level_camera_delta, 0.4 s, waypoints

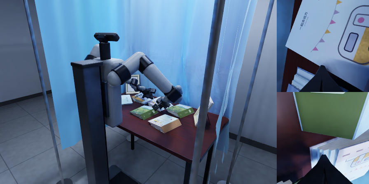R 188 607 1264, -14 84 52, -61 -49 62, 0. L 130 584 1418, 66 74 17, -40 54 -74, 0. Camera 626, 0 34 94, 100 0 0

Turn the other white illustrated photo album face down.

R498504487500501501500 L500503481497500501500
